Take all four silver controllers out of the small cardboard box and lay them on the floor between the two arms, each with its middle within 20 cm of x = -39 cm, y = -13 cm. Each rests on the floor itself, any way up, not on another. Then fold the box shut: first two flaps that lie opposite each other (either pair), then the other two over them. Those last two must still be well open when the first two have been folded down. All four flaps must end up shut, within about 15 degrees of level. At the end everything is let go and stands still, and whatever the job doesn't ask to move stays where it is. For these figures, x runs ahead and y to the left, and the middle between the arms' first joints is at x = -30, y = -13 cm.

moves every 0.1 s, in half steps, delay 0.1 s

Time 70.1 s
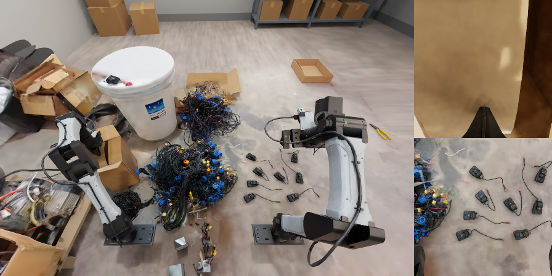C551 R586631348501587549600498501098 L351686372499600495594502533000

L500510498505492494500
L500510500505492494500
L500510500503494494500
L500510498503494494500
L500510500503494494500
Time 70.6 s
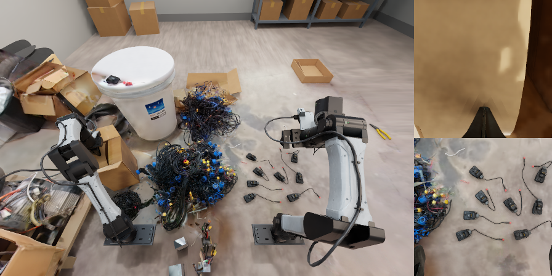C551 R586631348501587549600498501098 L351686372498600496594503534000

L500510500503494494500
L500508500503496494500
L500510498
L500510498
L500508498
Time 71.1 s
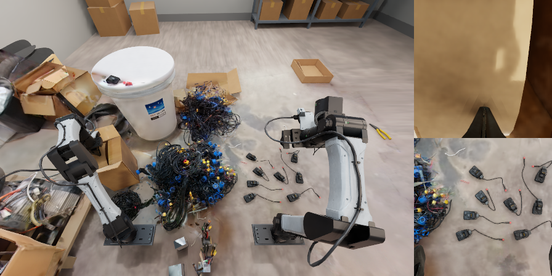C551 R586631348501587549600498501098 L351687372500600498593501536000

L500508500
L500508500
L501488492502488500514
L503466486504478502508
L506442478508460505518
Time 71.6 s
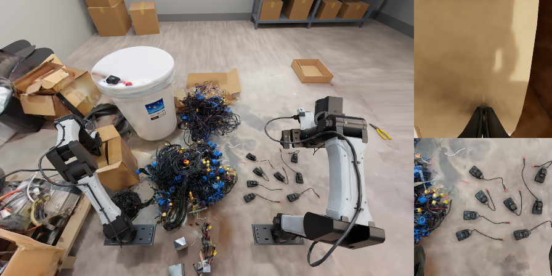C551 R586631348501587549600498501098 L350687372500600499592500539007

L515418473509448507512
L513398465511434509524
L510384459515422511517
L509394449513416509522
L510408441512412505515
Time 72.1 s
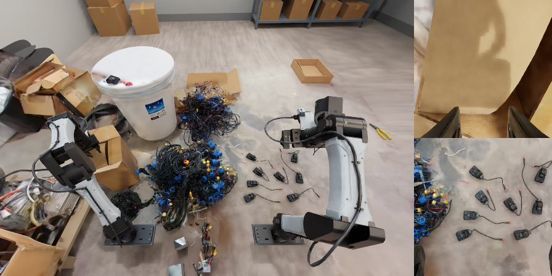C551 R586631348501587549600498501098 L352677367497600503572500569042

L512426435510410501519
L515436431508408501512
L519444429508410499516
L519448429510410497512
L521454432511412495516
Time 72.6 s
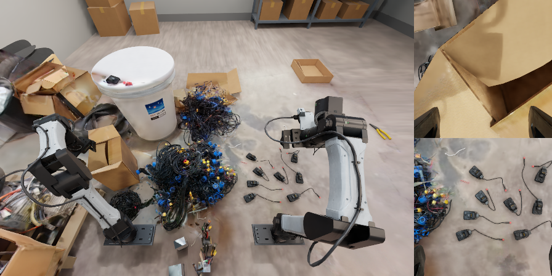C551 R586631348501587549600498501098 L354669355496600504524497597073

L524460434511412495511
L529478445511422495512
L530492455509430495508
L530528477506450497505
L529556493504468496500
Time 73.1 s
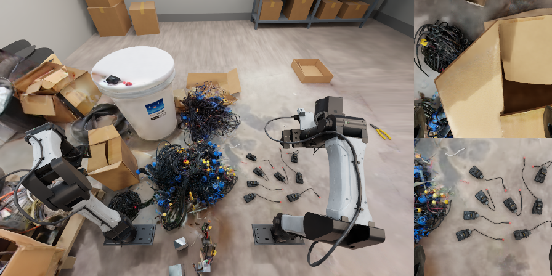C551 R586631348501587549600498501098 L358669343498600506474494596093

L519558510502482498500
L508542523502492500500
L494500544
L489478553502502502500
L479452568
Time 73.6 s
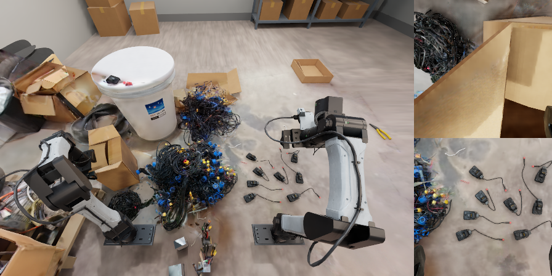C551 R586631348501587549600498501098 L359681346499600507462493592094

L477436576505502507500
L475446590505502507500
L479462596504502504500
L482482599
L484492599500502502500
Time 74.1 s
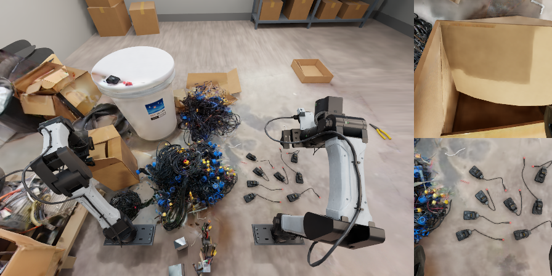C551 R586631348501587549600498501098 L353675362498600508463492593094

L495520574496502500500
L505544551494500499500
L514542525498500502500
L512528517503500506500
L511522511503500506500
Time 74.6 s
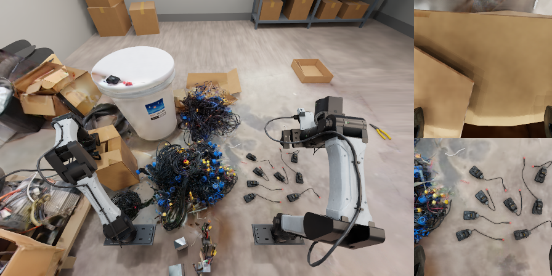C551 R586631348501587549600498501098 L351685374500600505462495592094

L505512509505500507500
L505506509
L507508507
L507508507
L507508509
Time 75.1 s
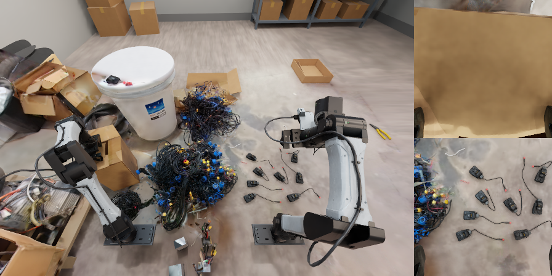C551 R586631348501587549600498501098 L351687375498600509461491592094

L507508509
L507508509
L507508509
L507508509
L507508509
L507508509
L507508509
L507508509
L507508509
L512484519495512510500
L517460532492518517500
L523432536485530531500
L523410530480538544500
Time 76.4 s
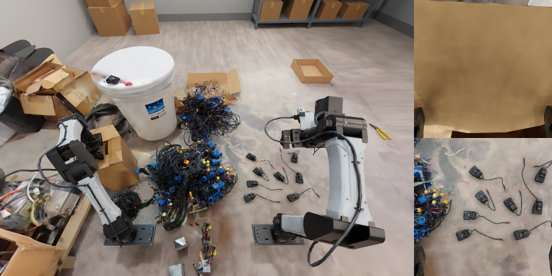C551 R586631348501587549600498501098 L353685377496600506465493593094

L523414528475546556500
L526430527468550563500
L532454527461552569500
L531464529461552571500
L529464529461550573500
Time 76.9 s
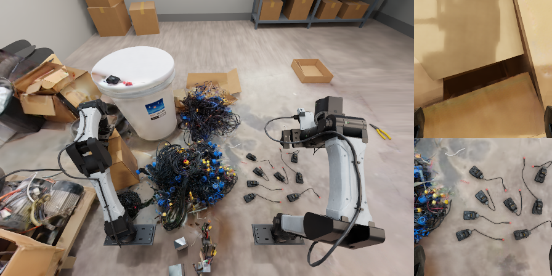C551 R586631348501587549600498501098 L363675385467594496495503600094

L525456529461550575500
L523452534463550575500
L522448540465550575500
L507454551469544571500
L494460560471540568500
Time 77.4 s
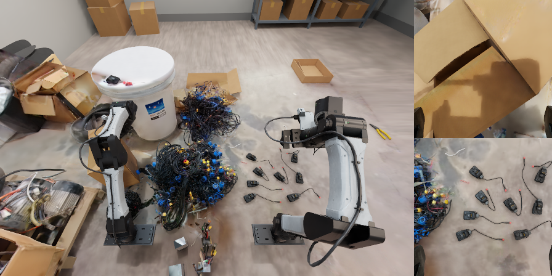C551 R586631348501587549600498501098 L372675392432573493521529593094

L460486562479526552500
L434506558482514540500
L413494532487506527500
L401476505492504519500
L403458485494504516500
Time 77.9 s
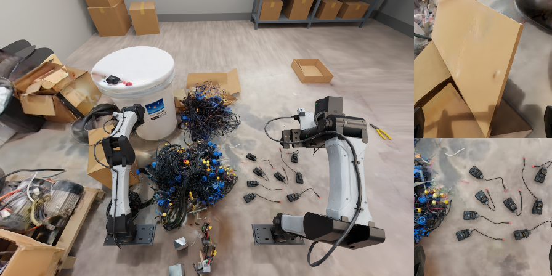C551 R586631348501587549600498501098 L364682404417555497524541588094

L415448470493506511500
L448406475497508512500
L478376480497510510500
L498356480503508510500
L505350468509506509500
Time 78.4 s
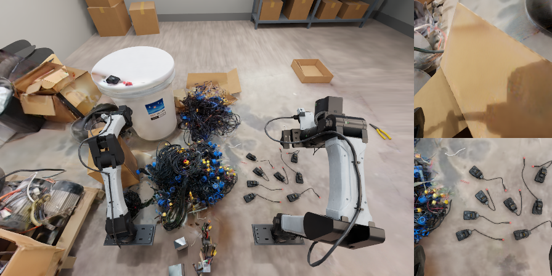C551 R586631348501587549600498501098 L350680401416553497524543587094

L505374444515490493500
L503400426520474478500
L497428425536460463500
L493444431550450457500
L501466430549446450500
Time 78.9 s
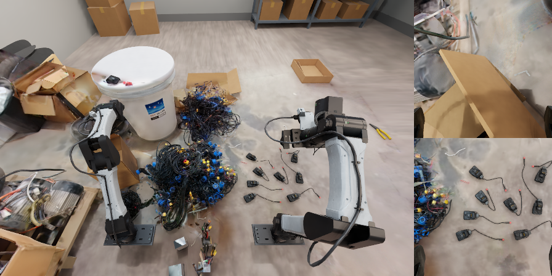C551 R586631348501587549600498501098 L351669388425565489520538590094

L511476431547446448500
L516482441547446448500
L519488444545448446500
L523502446542448444500
L525512450538450441500
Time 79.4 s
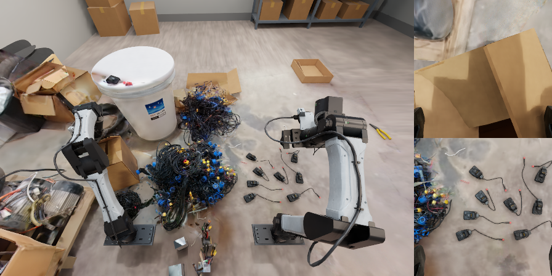C551 R586631348501587549600498501098 L350674374459590485493514599094

L526522464537454445500
L526530476535458451500
L532526497530470461500
L533520513525480468500
L529498517518490482500
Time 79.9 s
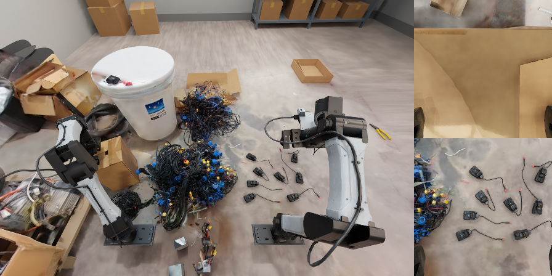C551 R586631348501587549600498501098 L351686367493600495466503594094

L525494514511496487500
L521492512507500493500
L517492510507502495500
L515492508504504496500
L515492509504504496500
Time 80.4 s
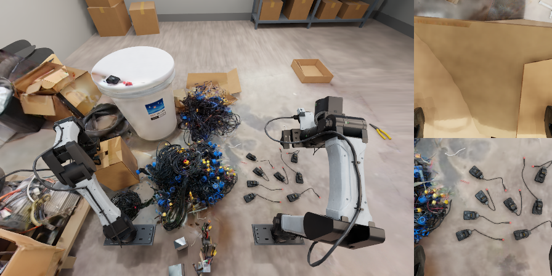C551 R586631348501587549600498501098 L352686367498600499461500592094

L515492509504504496500
L515492508504504496500
L515492508504504496500
L512492505
L508492503
L506494503
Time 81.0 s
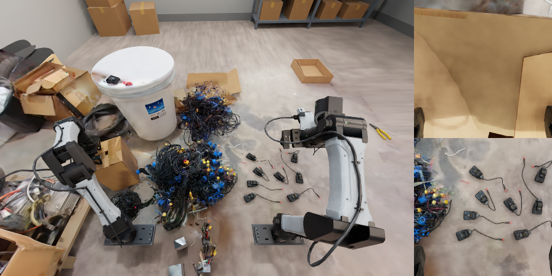C551 R586631348501587549600498501098 L353686368500600501460499592094

L502494500
L496494496
L495496493
L493496493
L493496493
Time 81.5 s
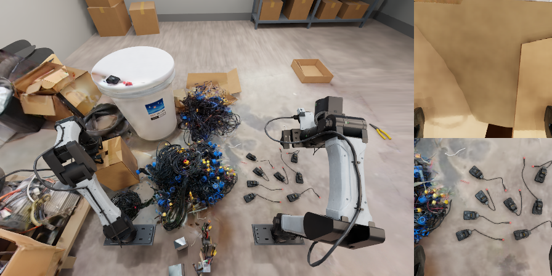C551 R586631348501587549600498501098 L355686369501600502462498593094

L490496495
L492496495
L492496497
L492496497
L487472507
L482448518501500506500
L477412528511500511500
L482408524511500511500
L491436511505498507500
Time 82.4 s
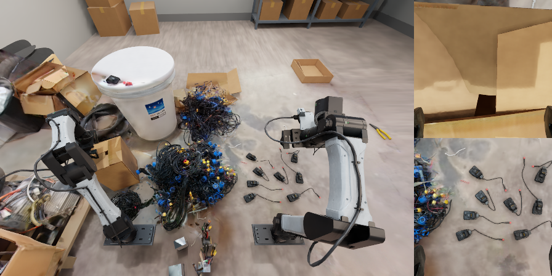C551 R586631348501587549600498501098 L354672371498600507463493593094

L491464509506498505500
L493498505
L495508506
L493508505
L493510505
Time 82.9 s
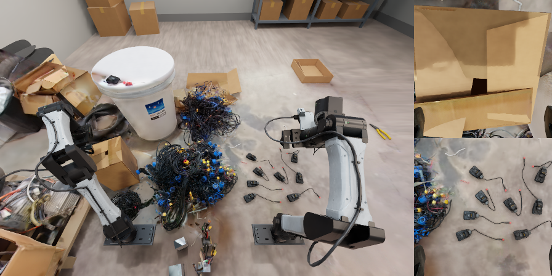C551 R586631348501587549600498501098 L353664371495599510463489592094

L495510506
L495510506
L495510506
L496512504
L498514502
L498510502
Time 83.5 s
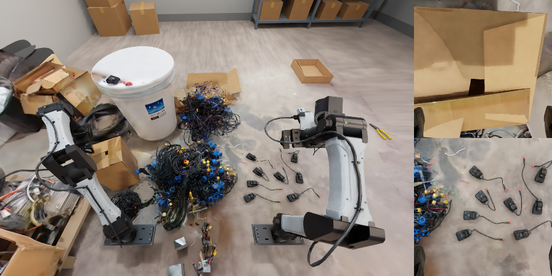C551 R586631348501587549600498501098 L353664372495599510463488592094

hold
hold
hold
hold
hold
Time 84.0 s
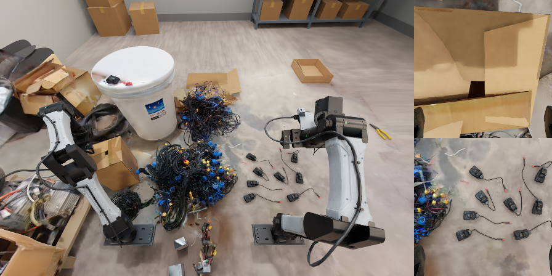C551 R586631348501587549600498501098 L353665372495599510462489592094

hold
hold
hold
hold
hold
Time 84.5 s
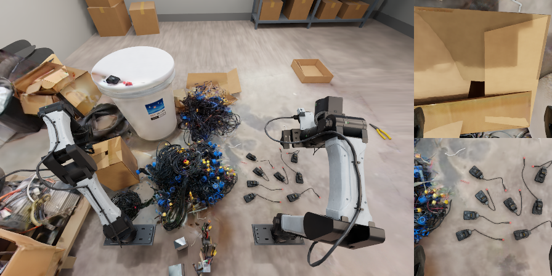C551 R586631348501587549600498501098 L353665372495599510462489592094

hold
hold
hold
hold
hold
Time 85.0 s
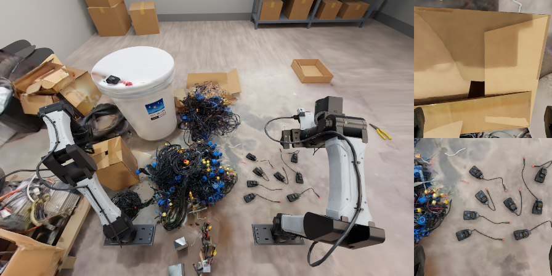C551 R586631348501587549600498501098 L353665372495599510462489592094

done
